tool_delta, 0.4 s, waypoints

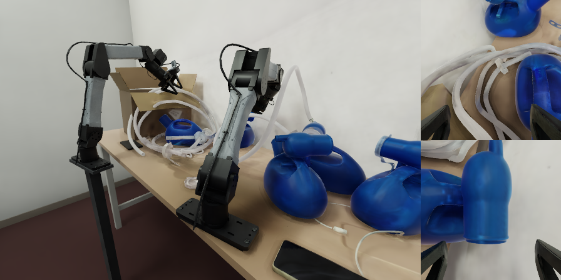R 212 137 928, -23 60 77, 45 -64 63, 82. L -176 48 1054, 74 67 10, -22 37 -90, 74. Camera 333, 0 30 95, 100 0 0

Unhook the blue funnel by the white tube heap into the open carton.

R484488505500501499499 L563541613487537539505
